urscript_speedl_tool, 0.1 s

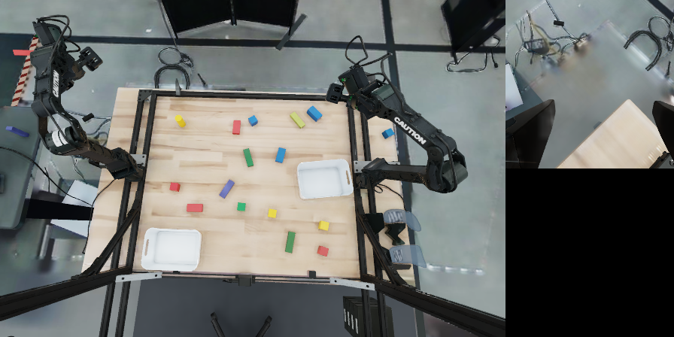R 344 780 469, 12 81 57, -95 -7 29, 76. L -640 771 563, -37 84 39, 71 -1 70, 71. Camera 965, -1 97 26, 100 1 0

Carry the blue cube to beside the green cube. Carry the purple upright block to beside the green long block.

speedl(in_tool([-0.036, -0.158, 0.056, 0.45, 0.18, 0.61]), a=5) # right
rq_move(14) # right
speedl(in_tool([0.152, -0.223, 0.096, 0.39, -0.19, -0.59]), a=5) # left
rq_move(30) # left
